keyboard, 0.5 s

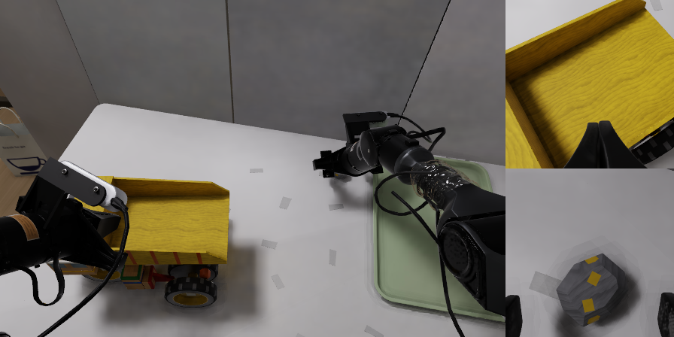R 199 649 523, -7 87 49, 99 0 13, 77. L -196 455 268, 35 72 60, 86 0 -51, 0. Camera 693, 0 78 62, 100 0 0

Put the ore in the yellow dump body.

R> a3 f19 w10 L> f1 s1
